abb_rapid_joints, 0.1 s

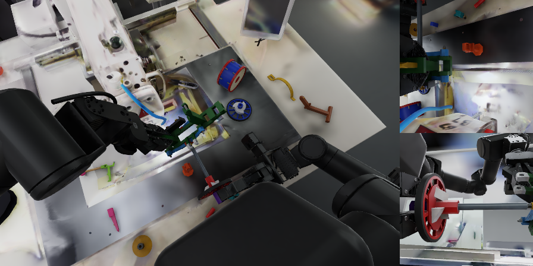R joints 26 -43 0 -116 -99 68 51, 175 -65 181, 1 94 35, 0 35 -94, 20. L joints -97 40 -77 -121 -104 -68 26, 366 -5 223, -1 -50 -87, 100 -1 0, 16. Camera 137 14 757, 35 -19 -92, -47 -88 0
T_ROB_R: MoveAbsJ [25.8,-42.7,0.1,-115.7,-98.8,68.0,50.7], vmax, fine, tool0;
T_ROB_R: g_MoveTo 20.0;
T_ROB_L: MoveAbsJ [-96.7,40.1,-77.4,-121.2,-103.9,-68.4,26.0], vmax, fine, tool0;
T_ROB_L: g_MoveTo 16.2;

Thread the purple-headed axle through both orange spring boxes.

T_ROB_R: MoveAbsJ [24.0,-43.5,1.4,-114.5,-99.7,67.7,50.0], vmax, fine, tool0;
T_ROB_R: g_MoveTo 0.0;
T_ROB_L: g_MoveTo 0.0;
